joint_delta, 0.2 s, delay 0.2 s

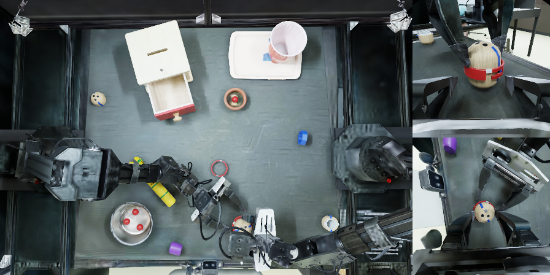R joints 36 9 29 -34 35 67, -194 -98 53, 5 47 -88, 100 -9 1, 47. L joints -6 42 21 38 -61 -15, -174 -77 28, -62 -77 -13, -78 63 -1, 63. Camera 3 -6 849, 8 1 -100, 0 -100 -1

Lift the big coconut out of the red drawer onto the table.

R499502504500497507457 L488519463494519483500
